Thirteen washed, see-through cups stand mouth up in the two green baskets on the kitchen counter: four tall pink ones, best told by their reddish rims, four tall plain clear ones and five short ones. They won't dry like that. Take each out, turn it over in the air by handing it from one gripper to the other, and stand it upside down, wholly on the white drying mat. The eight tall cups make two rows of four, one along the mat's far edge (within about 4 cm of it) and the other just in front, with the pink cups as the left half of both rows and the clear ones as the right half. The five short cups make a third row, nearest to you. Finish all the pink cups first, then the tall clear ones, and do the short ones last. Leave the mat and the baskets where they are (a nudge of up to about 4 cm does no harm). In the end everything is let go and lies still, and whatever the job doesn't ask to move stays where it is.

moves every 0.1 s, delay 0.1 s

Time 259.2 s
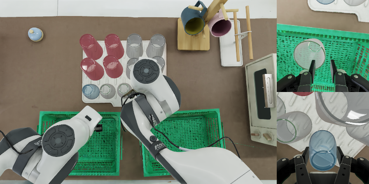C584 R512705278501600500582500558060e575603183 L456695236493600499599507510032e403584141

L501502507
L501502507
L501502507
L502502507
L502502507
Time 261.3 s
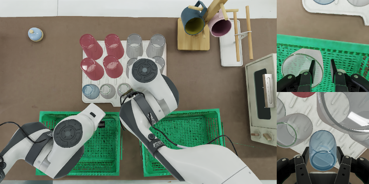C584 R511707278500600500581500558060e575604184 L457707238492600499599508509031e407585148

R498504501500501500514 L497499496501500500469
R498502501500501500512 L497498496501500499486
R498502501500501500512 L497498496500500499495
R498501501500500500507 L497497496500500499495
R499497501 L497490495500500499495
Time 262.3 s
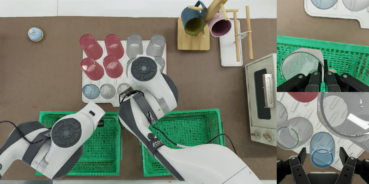C584 R510704280500600501582500558073e575604184 L457699240491600500599509510006e406585146

R502454492494503510500 L500417492500501488495
R500454490491505517500 L503420493500501481495
R498455489489506523515 L507424498500502475495
R497455489489505526515 L510426502500502472495
R496456487489504527514 L514431505500503470495
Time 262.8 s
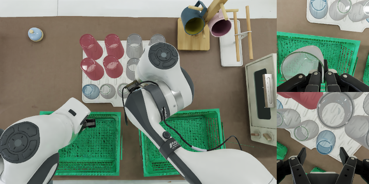C584 R510688281484599496584515552080e580600182 L459670243507600503599492512006e400584135

R494456485489504527500 L518435508500503470495
R493457483489504528500 L521442509500504470495
R492457482489504528500 L524448510500504470495
R493458482489504528500 L526457510501504469495
R494459482489504528500 L527464512502504469495
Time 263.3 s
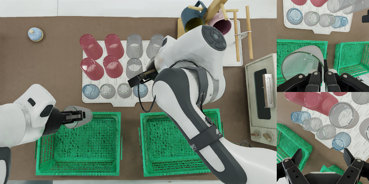C584 R507672281452587487578548540087e587597181 L464649250541591506590458511006e395585133

R494461482490505528500 L527473515503504468495
R494463482490505528500 L527480518503503468495
R494466482491505528500 L526488520503503469495
R494467482491505529500 L526493520504502469495
R495470483491506529500 L526495521504501469495
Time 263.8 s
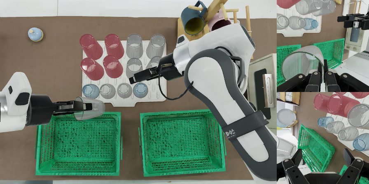C584 R505659280426565482560576526087e592596180 L472641257572569506569428508006e394584137

R496473483491506529500 L525494521504501469495
R496476484492506528500 L523493520504500470495
R497479485493506527500 L520492518505500472495
R498483486495505521500 L516490511504501478495
R499485487496505519500 L513488509504501480495
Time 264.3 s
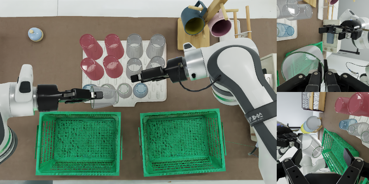C584 R503652278408535483534593512087e595595179 L480643266591541509541409506006e397585146

R499485488496505518500 L511485507504501480495
R499485488496505518500 L510484507504501481495
R501487489498504515500 L508486505504501485495
R502488490498504514500 L508486506504500485495
R502487492498504515500 L508484506504500485495
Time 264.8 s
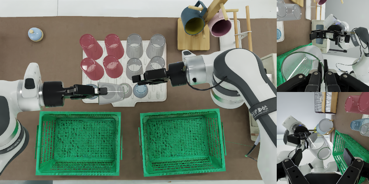C584 R502650277403518485518598504087e596595179 L483643268596526508525403505006e399585152

R501488492498504515500 L507484506504500485495
R502489493499504514500 L506485506504500487495
R502491494499504513500 L505485506505500487495
R502491495499504510500 L504484505505499489495
R502492496500503508500 L503484505504499491495
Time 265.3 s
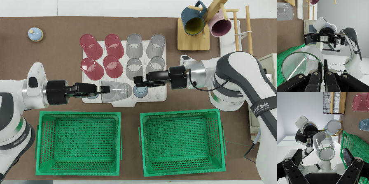C584 R502649275401506488507600499087e597595179 L485643270599515508515401505006e401586155

R502492497501503507500 L502483504504499493495
R502491497502503506500 L502482503504499493495
R502492497502503506500 L501482503504499493495
R502492497501502505500 L501482502504499493495
R502492497501502505500 L501483502504500494495
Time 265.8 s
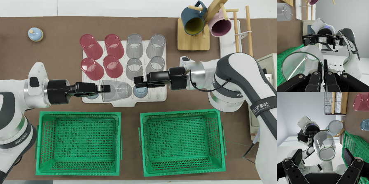C584 R501649275401505488505600499087e597595179 L486643270599513508513401505006e402586156

R502492497501502505500 L501483502504500494495
R502492497501502505500 L501483502504499494495
R502492497501502505500 L501484502504499494495
R502492497501502505500 L501484502504499494495
R503493497501502504500 L501484502504499494495
R503495497501502503500 L501484502504499494495
R502496497 L501484502504499494495
R501496497 L501486502504500495495
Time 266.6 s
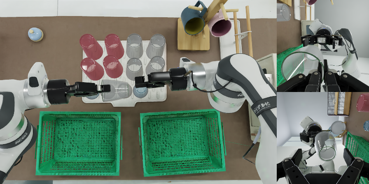C584 R502648275401500490501600499087e597594179 L486642271599512509511401504006e402586156

R501496497 L500490501503500497495
R501497498 L500494500
R501497498 L500496500
R501498499 L500497500
L500497500
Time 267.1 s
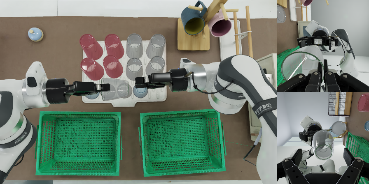C584 R502647275400500490500600499087e597594178 L486640271599509509509400501006e402586156

L500497500
L500497499
L500497499
L500497499
L500497499
L500497499
L500498499
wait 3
R498499497500502499500
R495497494500503499500
R488498494500503499500
R482499494
